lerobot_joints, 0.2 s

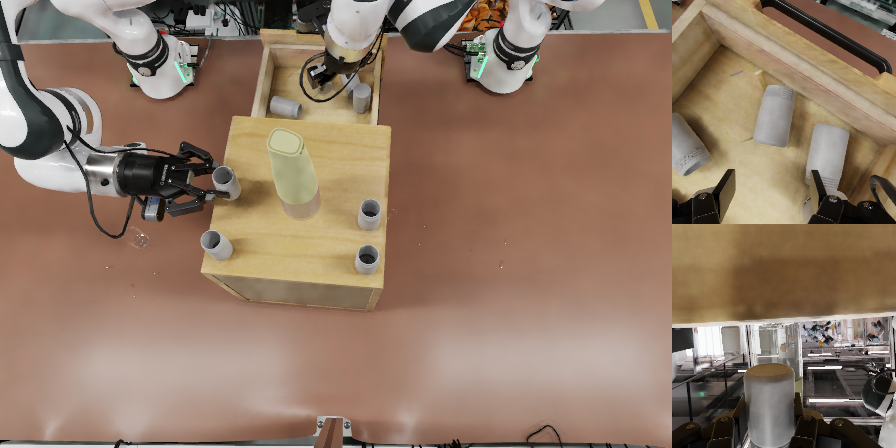R joints 11 6 -1 -124 99 104 52, 545 -174 401, 9 99 -7, -99 9 4, 40. L joints -28 2 -31 -116 -19 116 102, 238 17 295, -28 -17 -94, -47 88 -2, 66. Camera 854 37 1046, -34 -2 -94, 0 100 -2
{"right_j1.pos": 11.5, "right_j2.pos": 5.6, "right_j3.pos": -1.1, "right_j4.pos": -124.3, "right_j5.pos": 98.5, "right_j6.pos": 104.3, "right_j7.pos": 51.7, "right_grip.pos": 45, "left_j1.pos": -27.6, "left_j2.pos": 2.3, "left_j3.pos": -31.0, "left_j4.pos": -115.7, "left_j5.pos": -19.5, "left_j6.pos": 116.0, "left_j7.pos": 101.5, "left_grip.pos": 74}

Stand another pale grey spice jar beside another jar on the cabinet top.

{"right_j1.pos": 10.5, "right_j2.pos": 10.2, "right_j3.pos": -1.5, "right_j4.pos": -121.2, "right_j5.pos": 100.1, "right_j6.pos": 101.1, "right_j7.pos": 48.8, "right_grip.pos": 0, "left_j1.pos": -31.0, "left_j2.pos": 5.0, "left_j3.pos": -33.2, "left_j4.pos": -113.6, "left_j5.pos": -11.4, "left_j6.pos": 117.6, "left_j7.pos": 95.6, "left_grip.pos": 75}
